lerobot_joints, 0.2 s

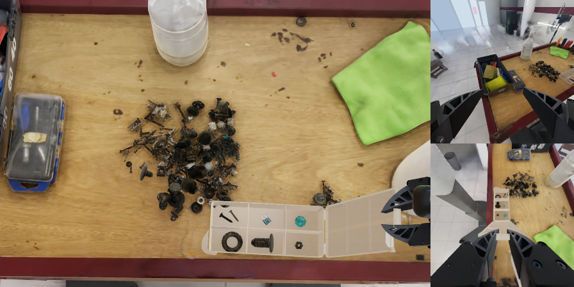R joints 81 -68 -119 -125 78 -29 44, 265 -254 194, 2 49 -87, 100 -4 0, 17. L joints 130 -62 -167 -128 -15 49 -82, 259 414 233, 75 -30 -59, -39 -92 -2, 90. Camera 162 -24 918, 26 0 -96, 2 -100 0
{"right_j1.pos": 80.6, "right_j2.pos": -68.5, "right_j3.pos": -118.5, "right_j4.pos": -125.3, "right_j5.pos": 77.5, "right_j6.pos": -29.1, "right_j7.pos": 43.6, "right_grip.pos": 19, "left_j1.pos": 130.0, "left_j2.pos": -62.4, "left_j3.pos": -167.2, "left_j4.pos": -128.5, "left_j5.pos": -15.4, "left_j6.pos": 48.9, "left_j7.pos": -82.5, "left_grip.pos": 100}

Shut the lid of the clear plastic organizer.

{"right_j1.pos": 80.4, "right_j2.pos": -69.7, "right_j3.pos": -116.3, "right_j4.pos": -126.9, "right_j5.pos": 78.9, "right_j6.pos": -27.3, "right_j7.pos": 42.5, "right_grip.pos": 19, "left_j1.pos": 130.0, "left_j2.pos": -62.4, "left_j3.pos": -167.2, "left_j4.pos": -128.5, "left_j5.pos": -15.4, "left_j6.pos": 48.9, "left_j7.pos": -82.5, "left_grip.pos": 100}
